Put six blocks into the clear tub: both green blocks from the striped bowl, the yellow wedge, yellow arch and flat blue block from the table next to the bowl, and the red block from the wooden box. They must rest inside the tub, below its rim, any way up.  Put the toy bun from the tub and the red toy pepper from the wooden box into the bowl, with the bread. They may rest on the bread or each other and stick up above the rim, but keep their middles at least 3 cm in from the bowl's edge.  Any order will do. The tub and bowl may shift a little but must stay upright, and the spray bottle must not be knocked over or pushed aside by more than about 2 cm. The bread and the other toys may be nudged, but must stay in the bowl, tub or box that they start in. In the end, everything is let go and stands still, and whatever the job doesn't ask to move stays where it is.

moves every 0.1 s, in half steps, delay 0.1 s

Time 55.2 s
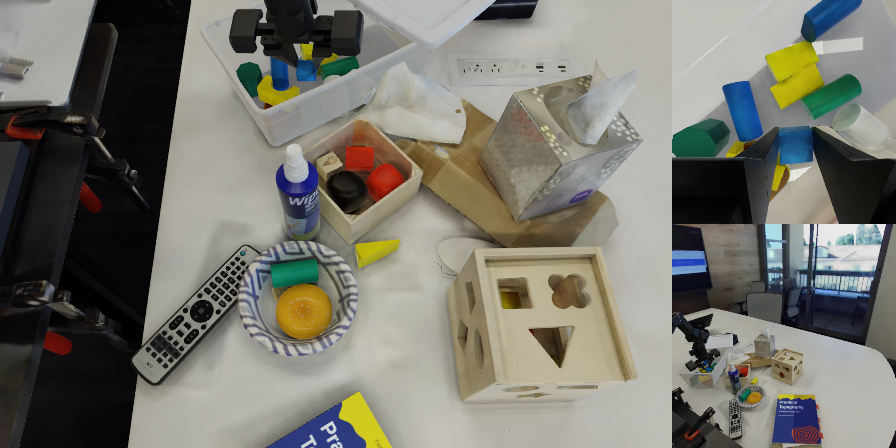C563 R488640391513597519599490488026

R500528500
R500526500
R500522500
R500518500
R500510500500500500514
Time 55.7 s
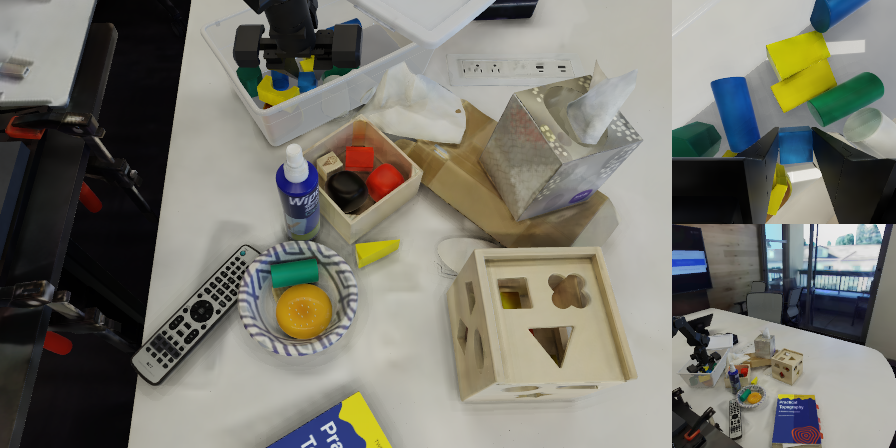C563 R488646391512597519599489490026

R500504500500500500512
R501500501500500500507
hold
hold
hold
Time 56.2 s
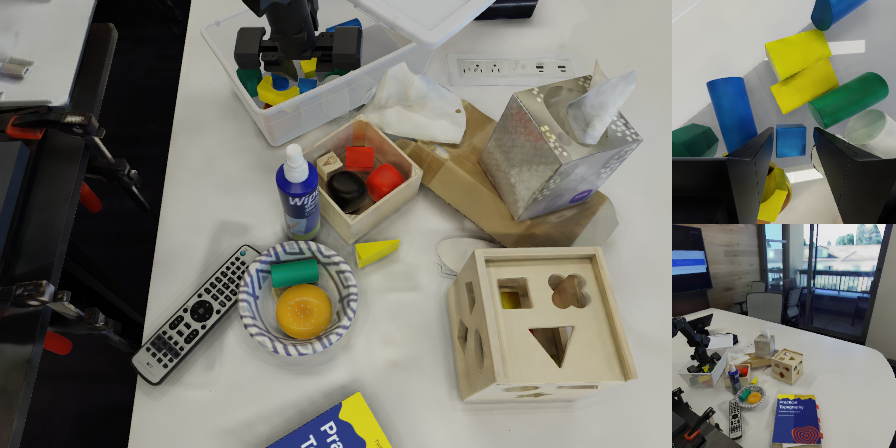C563 R488647391513597519599489490036

hold
R497490500
R500476497
R500468500
R501474501
R500476503500514503539
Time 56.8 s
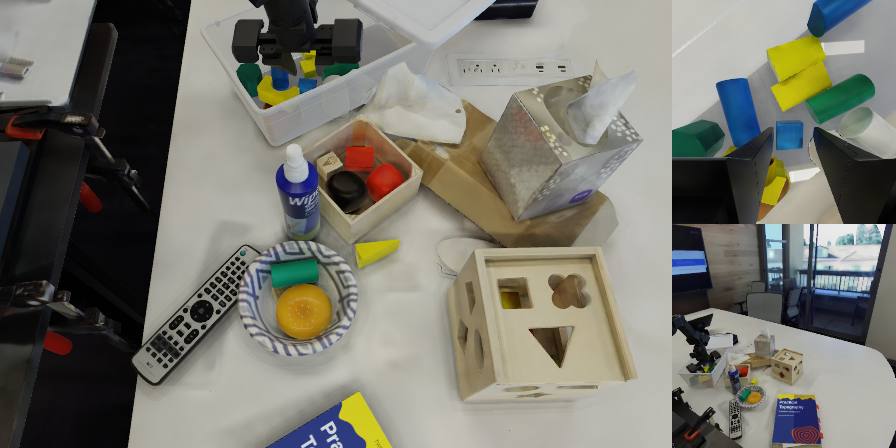C563 R488643391512597519599489490036

R500472500500528506539
R500478500500522503525
R500480500499522504500
R500476500499528507500
R503470500500538508500
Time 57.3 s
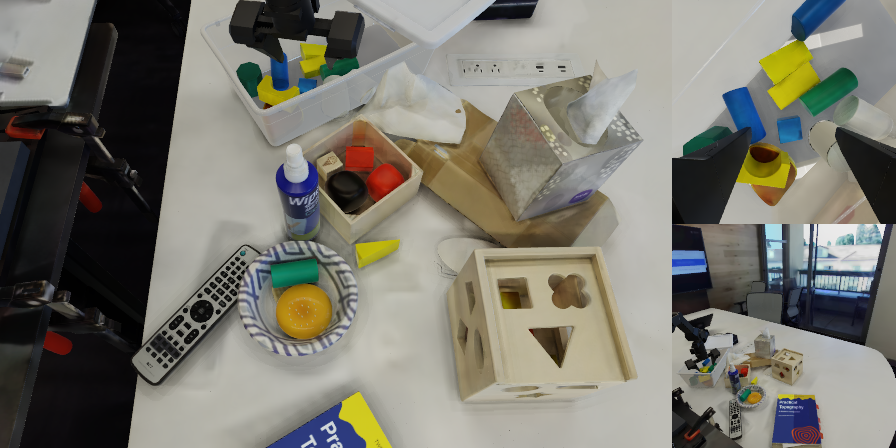C563 R487638391512598516596493472077

R503468500500538508500
R501470499499536507500
R500470500499536507500
R501468501499536507500
R500468500500536508500
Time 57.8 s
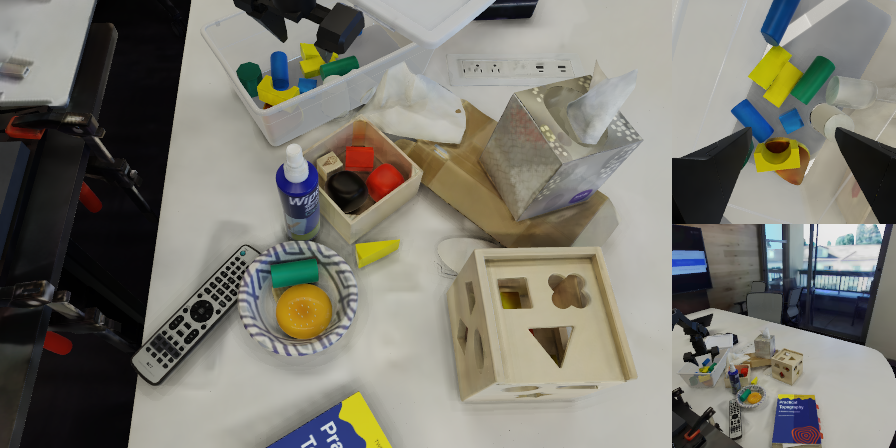C563 R487631391510599512584498446076

R499470501500536508500
R500470500500538508500
R500470500499536507500
R500470500499536507500
R501480501500522506500
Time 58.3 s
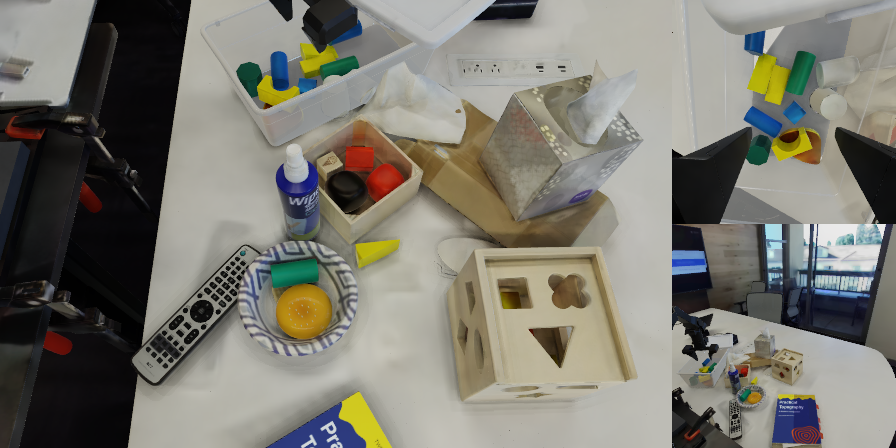C563 R487623391506600508560502420076

R503492500501508501500
hold
hold
hold
hold
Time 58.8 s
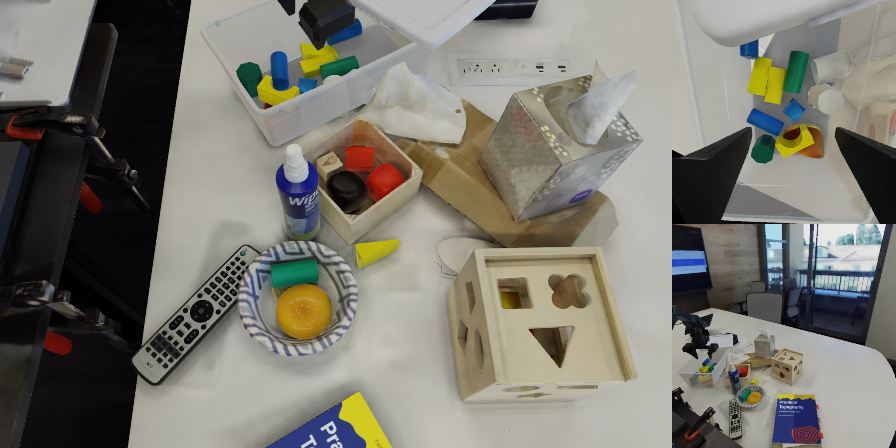C563 R488622391506600507555503416076

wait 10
R505494486499508501500
R519476443499530504500
R533454388499556504500
R536436341499582507500
R525428313499596507500
R503430303497602509500
